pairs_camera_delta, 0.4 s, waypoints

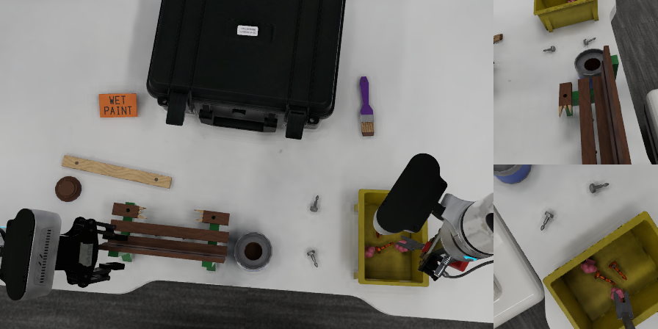R 253 117 851, 2 25 97, 56 -81 19, 18. L -185 121 873, 61 10 78, -11 99 -5, 35. Camera 975, 0 -23 -97

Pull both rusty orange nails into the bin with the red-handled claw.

R: position x=+0 y=+0 z=+0 rotation rx=+0.2 ry=+0.2 rz=+0.0 grip=-18 | L: position x=-12 y=-2 z=-17 rotation rx=+0.1 ry=+0.2 rz=-0.1 grip=+1
